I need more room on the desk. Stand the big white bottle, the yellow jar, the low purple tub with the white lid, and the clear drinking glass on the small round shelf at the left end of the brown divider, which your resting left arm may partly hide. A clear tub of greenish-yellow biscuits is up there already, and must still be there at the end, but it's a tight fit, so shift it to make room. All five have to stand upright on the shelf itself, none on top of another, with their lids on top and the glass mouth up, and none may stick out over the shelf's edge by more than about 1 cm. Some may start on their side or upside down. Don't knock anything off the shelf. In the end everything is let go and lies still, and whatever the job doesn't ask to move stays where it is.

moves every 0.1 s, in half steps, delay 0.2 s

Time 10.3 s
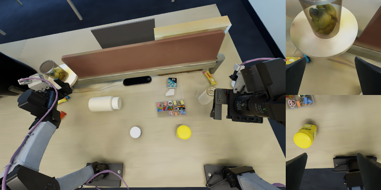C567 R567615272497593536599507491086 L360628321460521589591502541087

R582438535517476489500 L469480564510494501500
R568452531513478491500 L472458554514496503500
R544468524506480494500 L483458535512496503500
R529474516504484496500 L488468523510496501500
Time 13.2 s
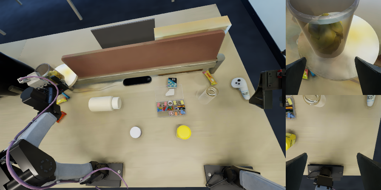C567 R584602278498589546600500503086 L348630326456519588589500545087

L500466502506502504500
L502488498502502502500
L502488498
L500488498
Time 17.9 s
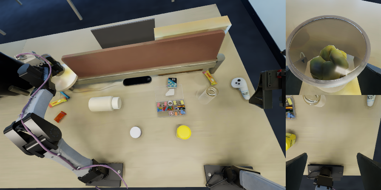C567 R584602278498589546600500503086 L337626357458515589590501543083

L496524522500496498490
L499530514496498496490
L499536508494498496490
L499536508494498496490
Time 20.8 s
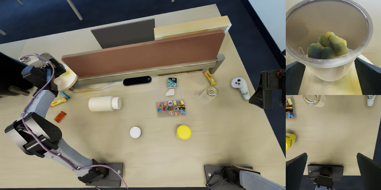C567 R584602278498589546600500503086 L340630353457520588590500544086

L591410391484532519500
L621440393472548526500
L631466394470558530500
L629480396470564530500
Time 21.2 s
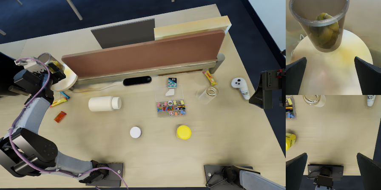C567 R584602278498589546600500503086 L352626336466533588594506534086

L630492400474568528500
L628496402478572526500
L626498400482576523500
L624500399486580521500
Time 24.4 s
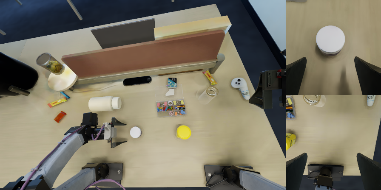C567 R584602278498589546600500503086 L452662258591541508510497401086

L508480503509498491500
L508482501509498491500
L506480500507498491500
L506480500507498491500
L506480502509498491500
L508480503509498491500
L508482503509498491500
L516486495509500489500
L527492490507500487500
L535494487505500486500
L537490487503500484500
L535486489499498484500
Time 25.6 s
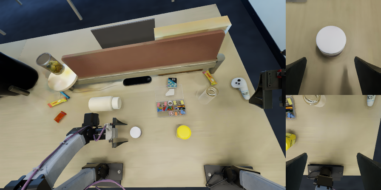C567 R584602278498589546600500503086 L455665258591541508509501400086

L531488486497498486500
L525494486495498490500
L519500487494496494500
L517504489496496494500
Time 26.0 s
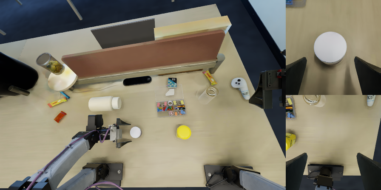C567 R584602278498589546600500503086 L459667258592538509509502400086

L517506489494498494500
L517506487494498494500
L517506489494498496500
L517506487494498496500
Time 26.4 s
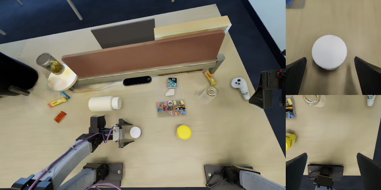C567 R584602278498589546600500503086 L462669258592538509509502400086

L517506489494498496500
L517508487494498496500
L517508489494500496500
L513506487494500496500
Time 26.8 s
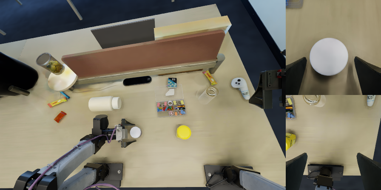C567 R584602278498589546600500503086 L464671258592538509509502400086

L511502489
L507496491
L505492490
L502484500504500494500
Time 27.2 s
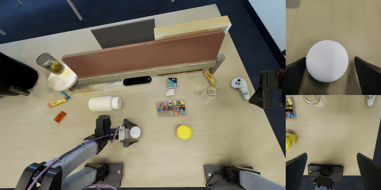C567 R584602278498589546600500503086 L466674258592539508510499400086

L503478510508500495500
L503478510508500495460
L503478510508500495460
L503478510509500493473
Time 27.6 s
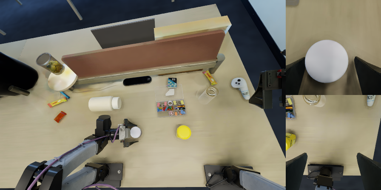C567 R584602278498589546600500503086 L466674258592539509510498401070

L503476510509500493483
L503478508509500493483
L505476508509502493483
L505456512511502493490
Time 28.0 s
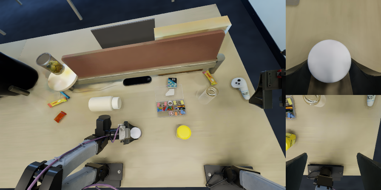C567 R584602278498589546600500503086 L466674258592539509510498401060

L505434516515500493490
L498408526517492491490
L491388541521486492490
L461376563519472491490
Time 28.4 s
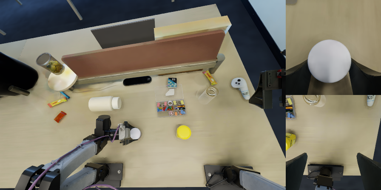C567 R584602278498589546600500503086 L465669258591540510512497401060

L433372583519460493490
L410382597519456491490
L402392599519458491490
L390406596517458491490
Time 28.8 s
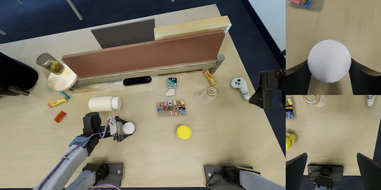C567 R584602278498589546600500503086 L453655270586540531536497407060

L386412591517460493490
L377418587516460497490
L371420584516458501490
L365418578518460501490
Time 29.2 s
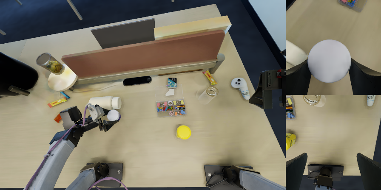C567 R584602278498589546600500503086 L432647285574540554560496420060

L364418572516460501490
L363418563512462501490
L361418557512464501490
L357418553512464501490
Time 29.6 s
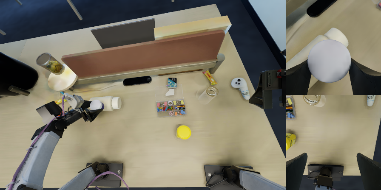C567 R584602278498589546600500503086 L411640296561539569575499434060

L356418549512466503490
L356418543510468501490
L357418539510468503490
L355418537512468503490
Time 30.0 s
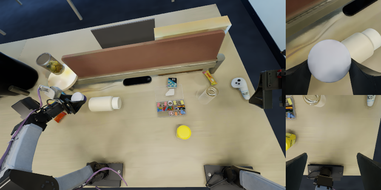C567 R584602278498589546600500503086 L383632306543540581588499453060

L355418533510470503490
L353420531510470503490
L351422528510470503490
L351426528510470503490
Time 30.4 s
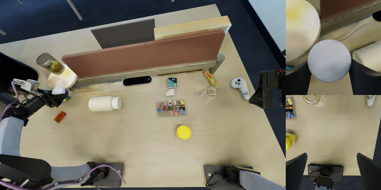C567 R584602278498589546600500503086 L358625312529539587595500469060

L353428531510470503490
L376440544510472505490
L399450558512474505490
L439464563510480505490
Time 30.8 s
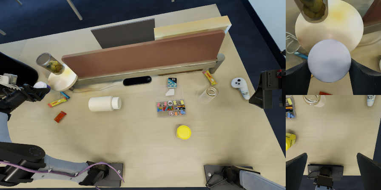C567 R584602278498589546600500503086 L334622320514539591599501485060

L465476561510486503490
L492476552510492503490
L503468540510496503490
L501456518510498505490
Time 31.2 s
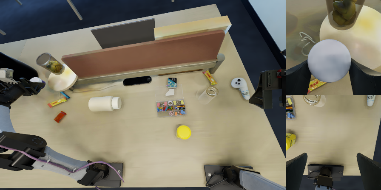C567 R584602278498589546600500503086 L328626329507539592600501492060

L495446508511498507490
L494450498509500507490
L495460492508500505490
L494460494508500505490
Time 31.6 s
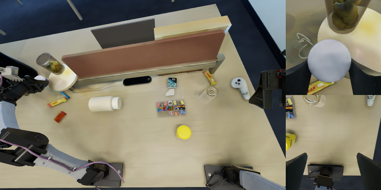C567 R584602278498589546600500503086 L328628331507540592600499493060

L498458496508500505490
L498458496508502505490
L498458498509502507490
L496456498509502507490
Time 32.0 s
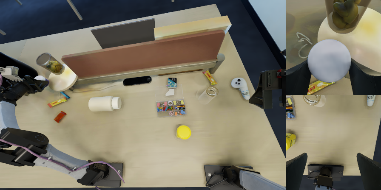C567 R584602278498589546600500503086 L329628330507540591600498493060

L496454498509502507490
L496454498511502507490
L496452498511502507490
L496452498509502507490
L498452498509502507490
L496452498511502507490
L496452498511502509490
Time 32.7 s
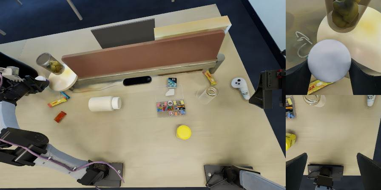C567 R584602278498589546600500503086 L329629330507541591600497493060

L496452498511502509490
L500500500500500500490
hold
L498496500
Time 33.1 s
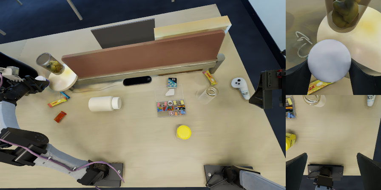C567 R584602278498589546600500503086 L328630330507542591600497494060

L498478498
L500464498508502507490
L500458498509502507490
L500458498509502507490
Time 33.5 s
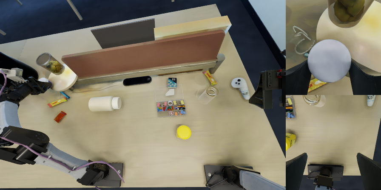C567 R584602278498589546600500503086 L328634330507544590600495495060

L509438507515506511490
L519418516523510516490
L513424533521506516490
L509440543515502511490
L507444543511502509490
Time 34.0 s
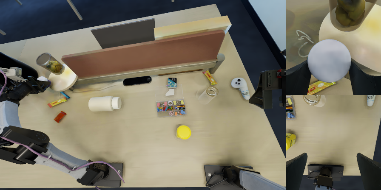C567 R584602278498589546600500503086 L328632333506540591600500494060

L499446538511500507490
L497452518510500505490
L498452506510500505490
L498450498510500505490
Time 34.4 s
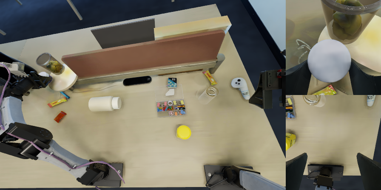C567 R584602278498589546600500503086 L329631339506540592600501493060

L499448492510502505490
L499448492510502505490
L502448494512502505490
L502446496512502505490
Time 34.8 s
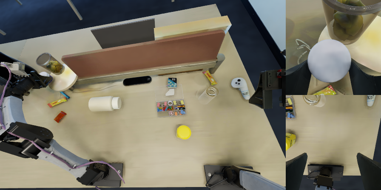C567 R584602278498589546600500503086 L329632339506540591600500493060

L502448496512502505490
L504450494510502505490
L504450494510502505490
L504450494510502505490
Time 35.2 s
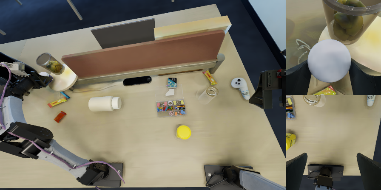C567 R584602278498589546600500503086 L329631339506539592600501493060

L504450494510502505490
L504450494510502505490
L504450494510502505490
L504452494510502505490
L504454494508502503490
L505458492508502503490
L505456492508502505490
L505458492508502505490
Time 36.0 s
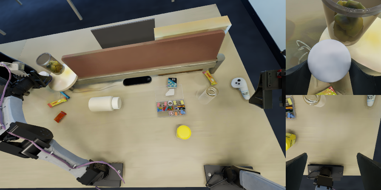C567 R584602278498589546600500503086 L329631340506539592600501493060

L505458492506502504490
L505456492506502504490
L505456492508502505490
L502454494508502505490
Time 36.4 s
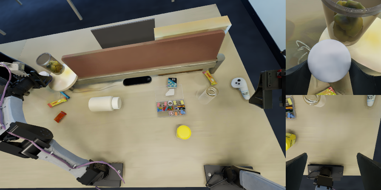C567 R584602278498589546600500503086 L329631340506539592600501493060

L502454494508502505490
L503454492508502505490
L500500500500500500490
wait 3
L500498504
L501496514498500500490
L501496518
L495494518
L497504514
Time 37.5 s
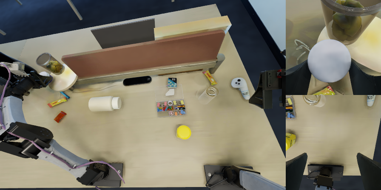C567 R584602278498589546600500503086 L329629340507539592600500493060

L497512510
L497512510
L497512510
L497512510
L497512510
L497512510
L497512508
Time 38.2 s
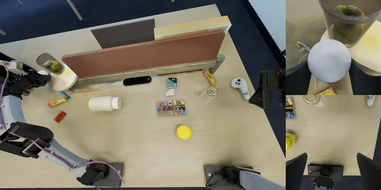C567 R584602278498589546600500503086 L329629341506539592600501493060

L500506504
hold
L500494502
L500494502
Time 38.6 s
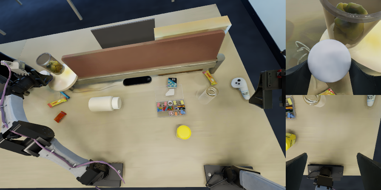C567 R584602278498589546600500503086 L329631341506540592600500493060

L500494500
hold
hold
hold
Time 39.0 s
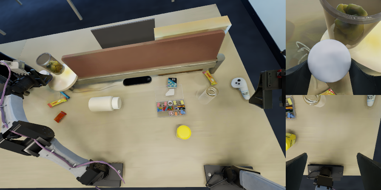C567 R584602278498589546600500503086 L328631341506539592600501493060

L504524504496500498490
L508552507494500496490
L508540505496500498490
L508528499498500498490
L506534494496500496490
L507542491492498493490
L500524494496498496490
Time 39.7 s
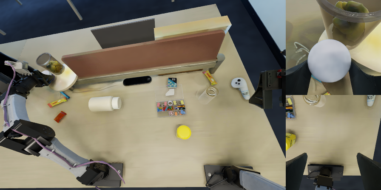C567 R584602278498589546600500503086 L329634343507540592600501493060

L496506502500500500490
L496506502
L496506502
L496506500
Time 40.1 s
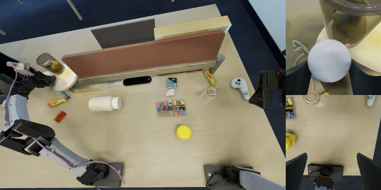C567 R584602278498589546600500503086 L329636343507540591600500493060

L498506500
L498506500
L498506500
L498506500
L498506500
L498506500
L498506500
L498506500
L498506500
L498506500
L498488496502500502527
L498470494504500502527
L500472494504502502521
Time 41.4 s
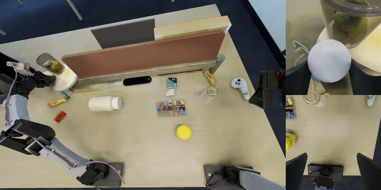C567 R584602278498589546600500503086 L329636343507540591600500493065

L502472496
L499452484
L494432469506502502500
L493412459508502505500
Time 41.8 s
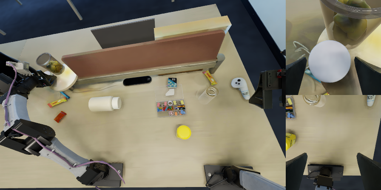C567 R584602278498589546600500503086 L329635342507541591600499493086

L494400449508502507500
L527392438506512506500
L562380431507522509500
L619378437511536513500
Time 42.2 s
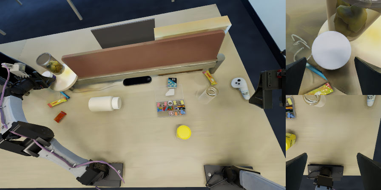C567 R584602278498589546600500503086 L329634336509545589600493493086

L663394445513546513500
L679428444509548511500
L685458446507548509500
L677480440506546506500
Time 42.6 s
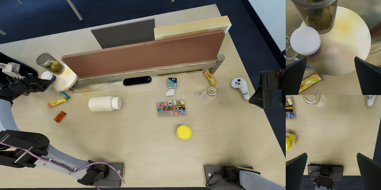C567 R584602278498589546600500503086 L352621326526544586596495474086

L670488435506542506500
L666488433507542509500
L668490431507542509500
L666494429509544507500
